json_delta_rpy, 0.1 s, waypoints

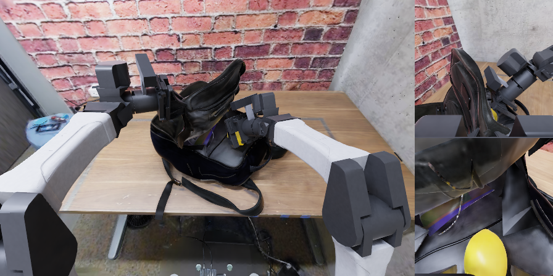R 535 -86 109, 64 41 -65, 52 -85 -2, 74. L 484 85 299, 41 -90 -13, -91 -40 -13, 14. Camera 38 22 641, 69 1 -72, 1 -100 -1

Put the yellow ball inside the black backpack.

{"right": {"position": {"x": -46.2, "y": -53.6, "z": 67.3}, "rotation": {"roll": 0.7, "pitch": -0.7, "yaw": -0.6}}, "left": {"position": {"x": -2.3, "y": -2.7, "z": 0.3}, "rotation": {"roll": -0.1, "pitch": 0.0, "yaw": -0.2}, "grip": 0.00}}
